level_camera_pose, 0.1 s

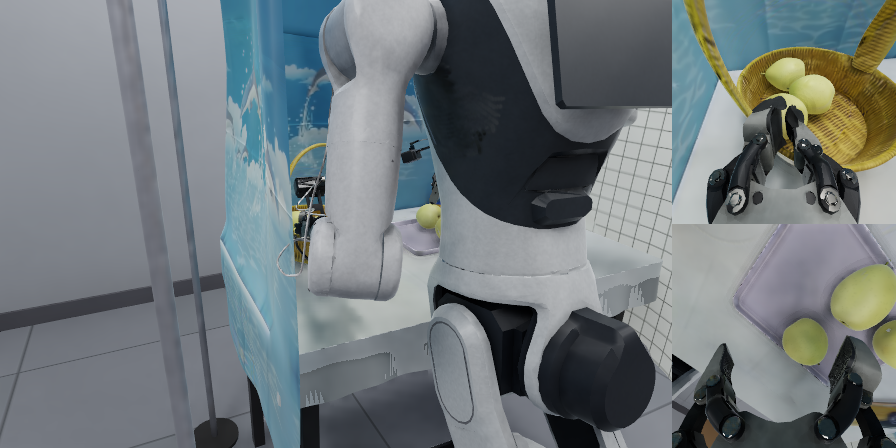R 269 385 1195, -28 96 -3, 39 14 91, 108. L -70 399 1064, -31 15 94, 95 1 31, 0. Camera 507, 0 35 94, 100 0 0
R567596549472596497539514591108 L483600516469515594595501531000

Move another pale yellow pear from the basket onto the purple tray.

R561595546470596499532511594108 L483600516469516594595501531000
